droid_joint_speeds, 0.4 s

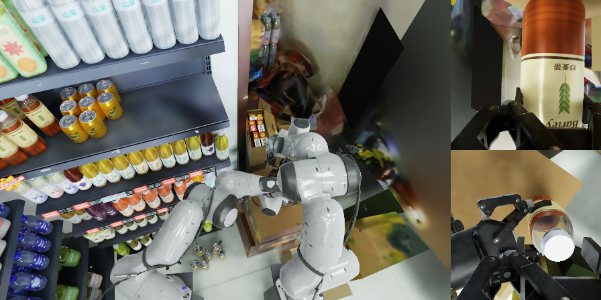R joints 12 25 -19 -123 15 146 117, 563 -346 -436, 0 0 -100, 69 -72 0, 70. L joints -37 70 -19 -76 151 137 -147, 569 -351 -520, 82 -45 -34, 48 88 0, 62. Camera -86 8 740, 55 -2 -84, -8 -100 -3

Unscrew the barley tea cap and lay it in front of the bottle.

[-0.03, 0.03, 0.00, 0.04, 0.00, -0.02, -0.02, 0.67, 0.00, 0.00, 0.00, 0.00, 0.00, 0.00, 0.00, 0.75]
